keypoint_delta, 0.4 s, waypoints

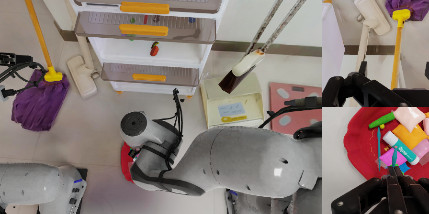R -75 874 140, -2 100 -1, -59 -2 -81, 5. L -438 565 353, 2 86 50, -100 -1 7, 89. Camera 969, 0 94 33, 100 0 0

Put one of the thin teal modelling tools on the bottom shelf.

R510491496501499498506500506 L500500500496500500504500500
